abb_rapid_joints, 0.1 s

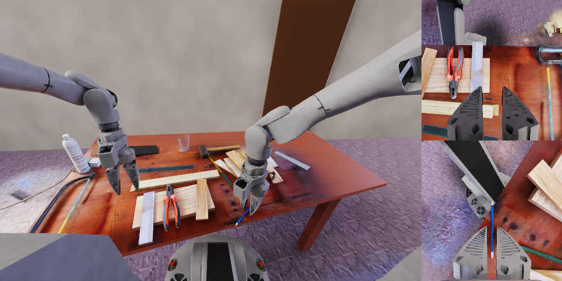R joints 29 -35 -137 -120 21 -23 49, 151 -117 16, 0 0 -100, 68 73 0, 24. L joints -38 53 148 -79 -1 -60 -55, 179 350 99, -17 -5 -98, -28 96 0, 56. Base. Camera -240 26 562, 86 1 -51, 0 -100 -1
T_ROB_R: MoveAbsJ [28.7,-34.6,-136.6,-120.1,20.6,-23.4,48.8], vmax, fine, tool0;
T_ROB_R: g_MoveTo 24.2;
T_ROB_L: MoveAbsJ [-37.6,52.6,148.0,-78.9,-0.6,-60.5,-55.3], vmax, fine, tool0;
T_ROB_L: g_MoveTo 56.5;
Set_base [0.0,0.0,0.0];

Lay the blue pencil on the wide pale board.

T_ROB_R: g_MoveTo 17.6;
T_ROB_L: MoveAbsJ [-37.7,52.8,148.0,-78.6,-0.5,-61.0,-55.2], vmax, fine, tool0;
T_ROB_L: g_MoveTo 57.9;
Set_base [-0.2,0.1,0.0];
